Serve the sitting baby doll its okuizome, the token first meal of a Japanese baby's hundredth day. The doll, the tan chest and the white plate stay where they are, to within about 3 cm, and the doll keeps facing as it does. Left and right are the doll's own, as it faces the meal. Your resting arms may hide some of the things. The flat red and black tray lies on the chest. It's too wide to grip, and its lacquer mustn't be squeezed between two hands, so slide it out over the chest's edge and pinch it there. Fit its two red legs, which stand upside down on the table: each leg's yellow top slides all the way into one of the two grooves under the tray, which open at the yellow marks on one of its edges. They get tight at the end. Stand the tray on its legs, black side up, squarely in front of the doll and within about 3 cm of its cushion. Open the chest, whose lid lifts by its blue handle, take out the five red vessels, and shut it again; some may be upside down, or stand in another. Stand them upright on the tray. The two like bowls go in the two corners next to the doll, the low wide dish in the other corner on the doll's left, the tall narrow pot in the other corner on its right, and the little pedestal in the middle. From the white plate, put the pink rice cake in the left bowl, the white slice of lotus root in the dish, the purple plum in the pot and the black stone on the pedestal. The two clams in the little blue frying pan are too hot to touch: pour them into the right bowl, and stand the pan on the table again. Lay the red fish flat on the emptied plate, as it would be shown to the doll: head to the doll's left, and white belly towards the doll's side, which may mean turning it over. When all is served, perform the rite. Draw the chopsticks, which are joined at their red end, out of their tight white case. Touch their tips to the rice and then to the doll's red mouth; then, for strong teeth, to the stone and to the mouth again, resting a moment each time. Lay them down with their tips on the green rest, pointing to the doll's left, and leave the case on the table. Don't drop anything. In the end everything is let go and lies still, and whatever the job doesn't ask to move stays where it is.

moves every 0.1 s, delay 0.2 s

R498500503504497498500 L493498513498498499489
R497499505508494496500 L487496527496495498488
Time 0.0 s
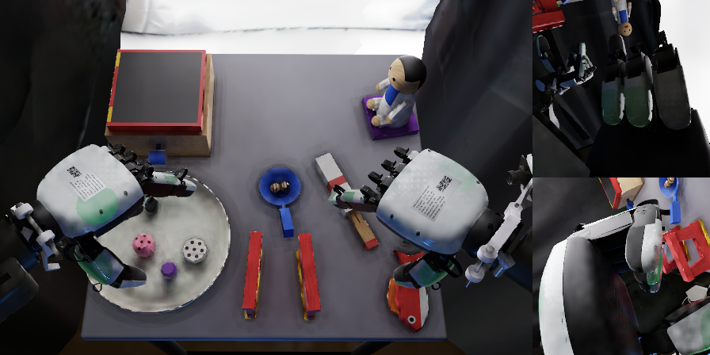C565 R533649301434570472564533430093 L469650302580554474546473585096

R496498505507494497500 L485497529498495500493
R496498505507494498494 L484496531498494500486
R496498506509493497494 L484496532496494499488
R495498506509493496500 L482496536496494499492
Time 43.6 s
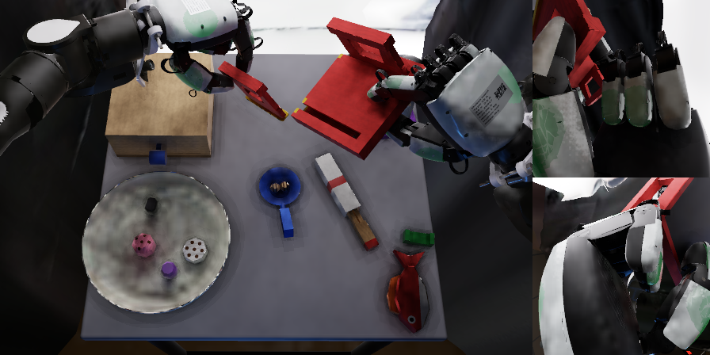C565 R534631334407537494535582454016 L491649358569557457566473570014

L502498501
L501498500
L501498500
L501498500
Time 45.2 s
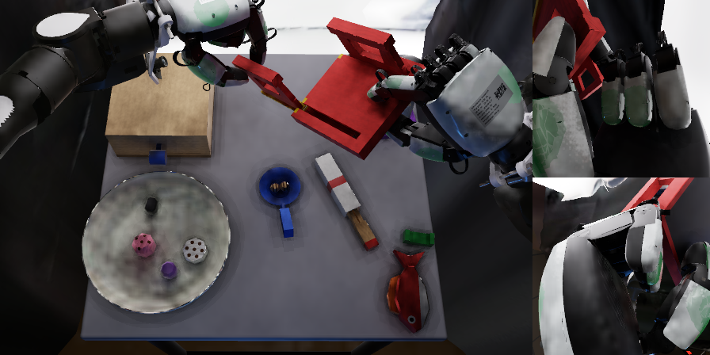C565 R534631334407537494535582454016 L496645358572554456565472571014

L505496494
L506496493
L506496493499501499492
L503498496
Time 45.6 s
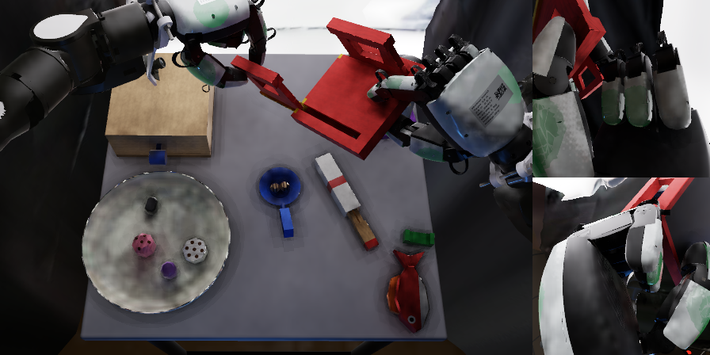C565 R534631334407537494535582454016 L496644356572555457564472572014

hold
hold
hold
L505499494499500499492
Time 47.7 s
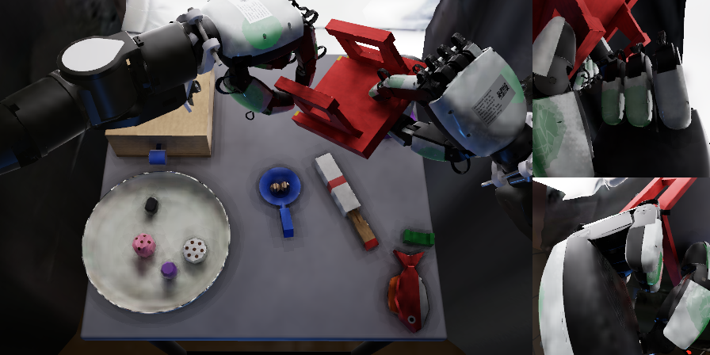C565 R534630334407536494535582455016 L510631339573555458562473573014

L507498494
L507498494
L506499494
L505499495
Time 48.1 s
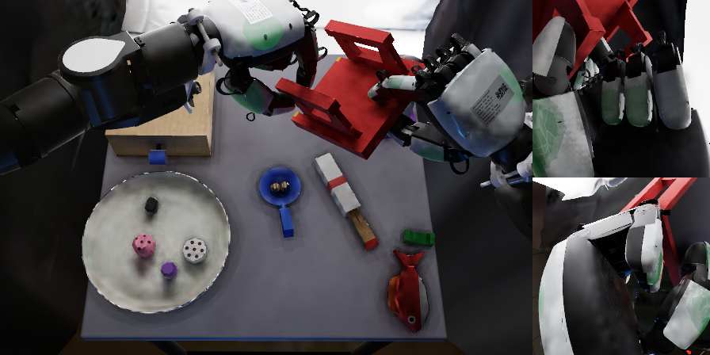C565 R534631334407537494535582455016 L510631339573554458563473573014

L505499495
L505499495
L504499495
L504499496
L502500498
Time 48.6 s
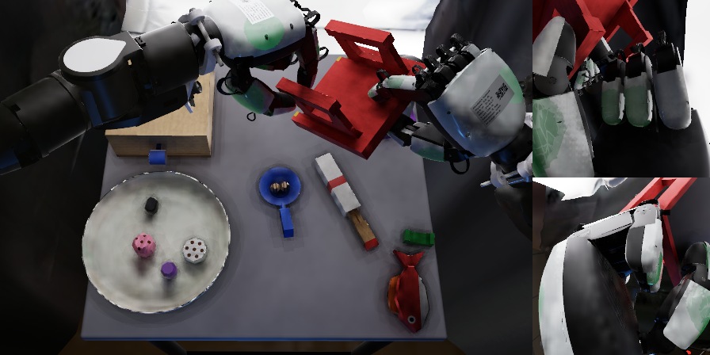C565 R534631334407537494535582454016 L511631338572554457563473573014

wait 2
L501500499500500500529
L501500499500500500529
L500500500500500500520
L492503510501496502513
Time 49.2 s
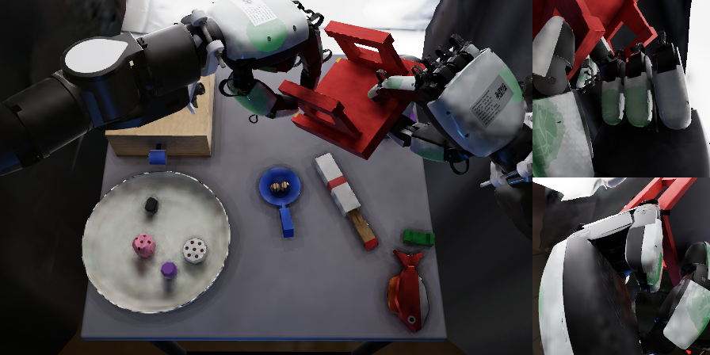C565 R534631334407537494535581454016 L513630336572553455565472571019

R501498499 L486503514501494502508
R500498499 L487503512501495502506
L493502506501498501505
L498501502501500500505
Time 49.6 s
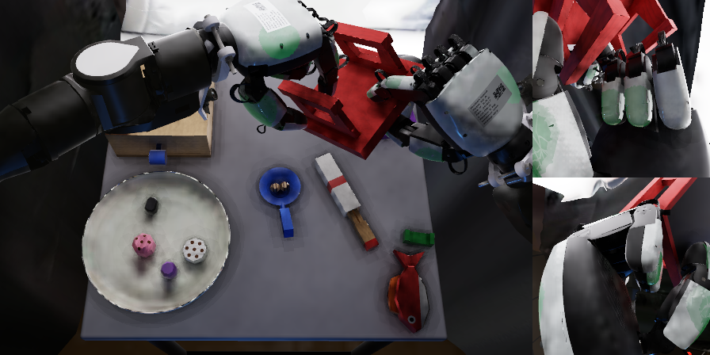C565 R534631334407537495535581454016 L514630335572552454565472570030

L500500500500500500505
L494490501
L487481503
L477479506508505504505
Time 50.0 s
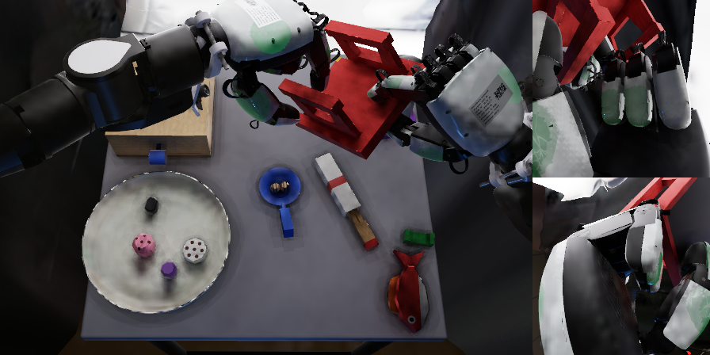C565 R534631334407537495535582454016 L513630336572552455564473572031

L469484506514508506505
L465496500514511508506
L463504494512512510506
R498501499496503504490 L463513493511511511506
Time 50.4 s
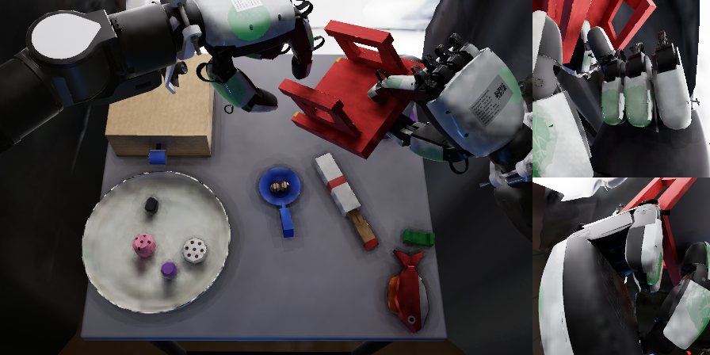C565 R534631334407537495535582454016 L505624337565561455572469562032

R495502498493505508490 L465518495511510510506
R494503497493504506490 L475515496506507507505
R492505496492505507490 L477518495505507508506
R491505496489507510490 L474521496508509510506
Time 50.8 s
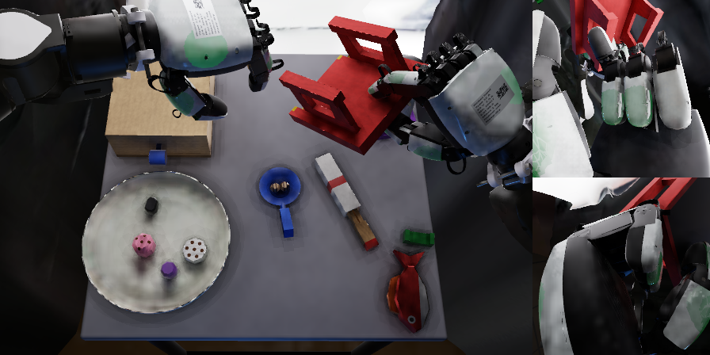C565 R534631335405531497528581449016 L492629335549576458584471546034

R493505496491505508490 L480518495506508507505
R491506494491504508490 L478519496506507507506
R491506495490506510490 L474523497508509509506
R492505496491505509490 L478520496505507508505
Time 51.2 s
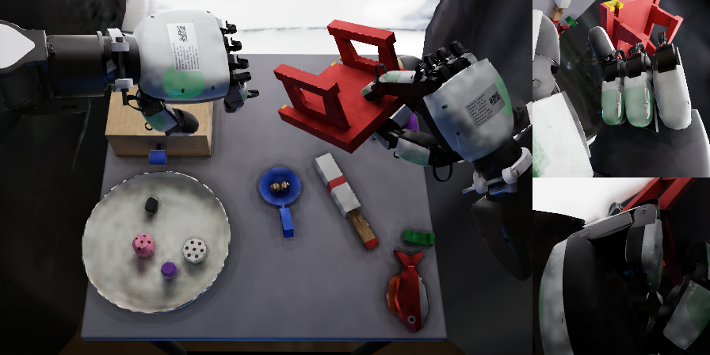C565 R531631334402520502514578439016 L484636334535585461592477533036

R491505495491504509490 L478521496505507508505
R490505495489506510490 L476523496508510509500
R492504496491505508490 L480520495506508507500
R490503495491504509490 L480522496506508507500
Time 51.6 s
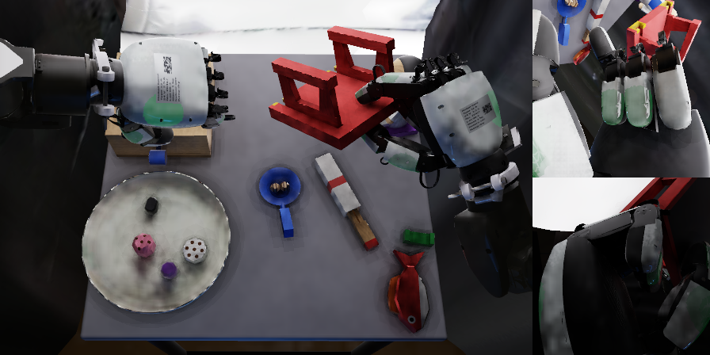C565 R529633333401507509499571429016 L475644333521592468597485520037

R489503496490506511490 L478526497508510509500
R491503496492504509490 L483522497505507507500
R489503495491504510490 L488520498504506506500
R488504496489506512490 L491521501506508506500
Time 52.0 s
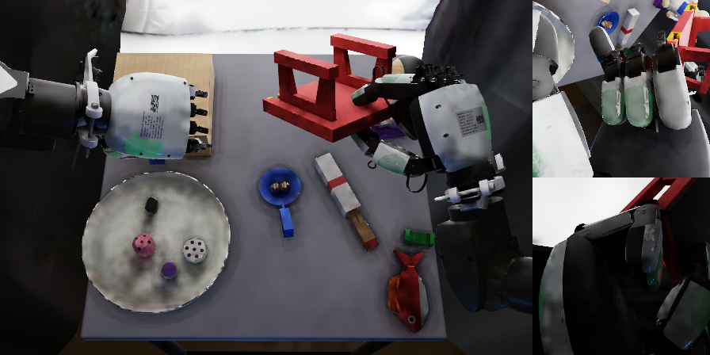C565 R527634333402496518483561422016 L468653332507597476600494506037

R487504496487507514490 L495515500504505504500
R485504495487507515490 L500507498
R484504495487507515490 L502501499
R484504496488506515490 L502499500
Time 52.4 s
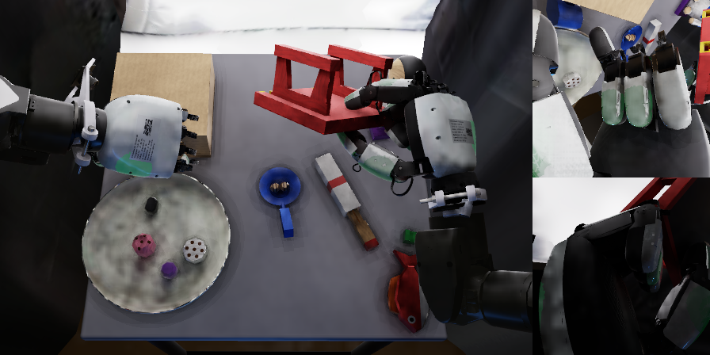C565 R525635333406483530466545417016 L463659333498598482600501499037

R484504496488506516490 L502499500
R485504497488506516490 L502499499
R485505497488506515490 L502500499
R485505498489506515490
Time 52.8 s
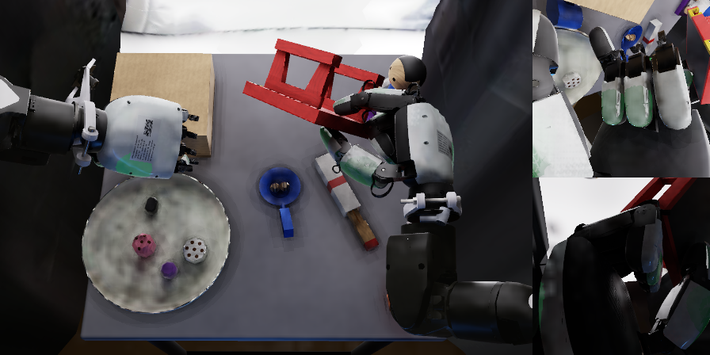C565 R521637333415471544449521417016 L463659333499598482600501499037

R485504498489506516490
R485504498489506516490
R486504499490506516490
R486504500490506516490
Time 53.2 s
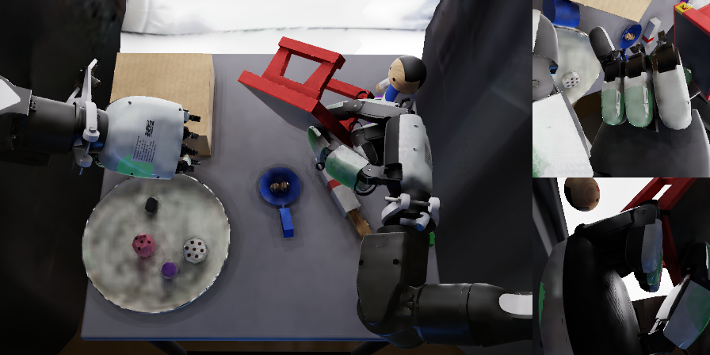C565 R518639333429462559437497422016 L464659333499598482600501499037

R487505501490507516490
R487504502491507516490
R488504502491507516490
R488504502491506516490
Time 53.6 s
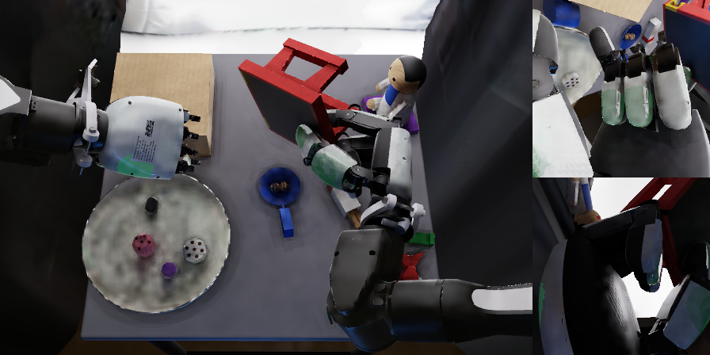C565 R515641334446457572432471432016 L464659333499598483600501499037

R488503503492506516490
R489503504492507516490
R490503504492507517490
R491503505492507517490
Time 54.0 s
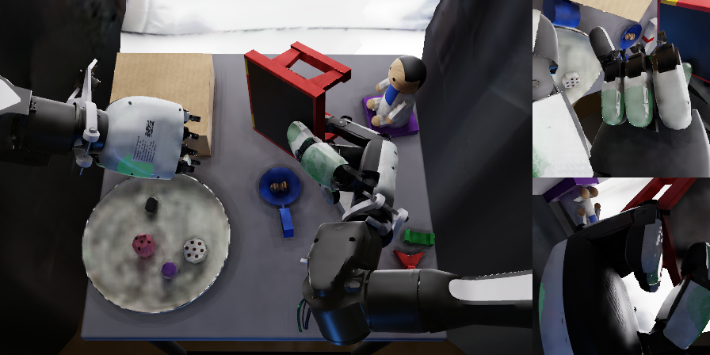C565 R513643335466456583433449446016 L464659333499598483600501499037

R492503506492507516490
R493502507493507517490
R495501508494507517490
R496501508493507517490
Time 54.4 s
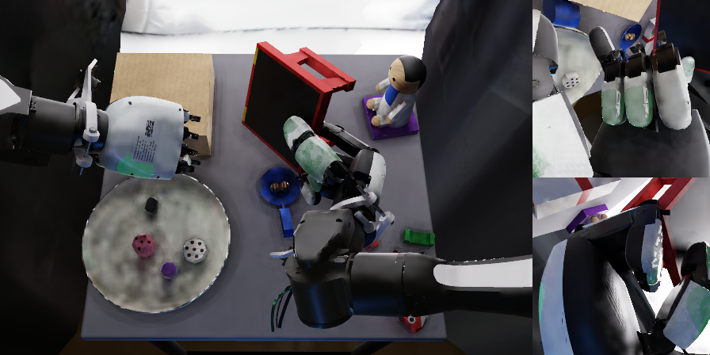C565 R512645337487461591441429461016 L464659333499598483600501499037

R498500508493508517490
R499499509494509517490
R501499509494509516490
R502499509494508517490
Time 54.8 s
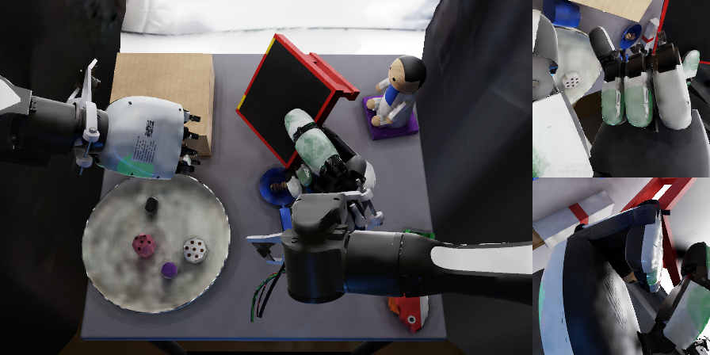C565 R513646339508470595456414476016 L464659333499598483600501499037

R502498508494508517490
R503498508495509517490
R504498507495510517490
R504498506494509517490
